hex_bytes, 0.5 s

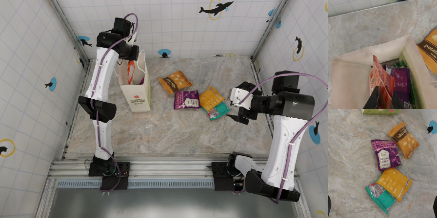R 240 594 354, -52 69 49, 26 -42 87, 96. L -177 635 658, 8 82 57, 98 5 -20, 8. Camera 943, -3 87 49, 100 3 0

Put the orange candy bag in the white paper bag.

7FD7FC7FF8008008000006D280BA7184E7427CCFFF
